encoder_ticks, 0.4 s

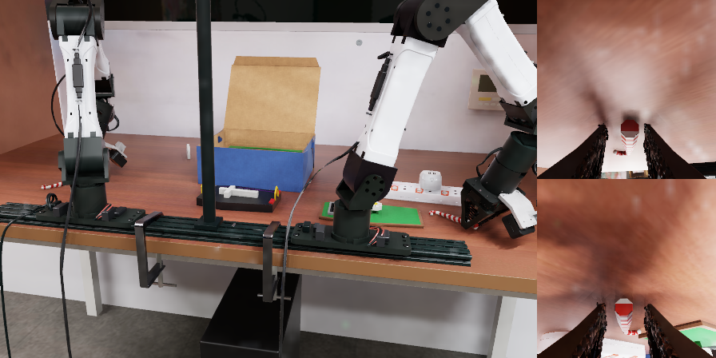R joints -71 106 58 -52 -21 65, 142 -477 16, 30 27 -92, -66 75 1, 29. L joints 25 112 66 -56 -21 59, 232 425 14, -33 24 -92, -59 -81 0, 28. Camera -749 -257 367, 93 19 -31, 20 -98 1
1240,3250,2709,1453,1805,2792,29,2328,3319,2800,1408,1812,2724,28

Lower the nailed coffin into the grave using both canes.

1240,3250,2709,1453,1805,2792,2,2329,3316,2797,1411,1814,2725,2
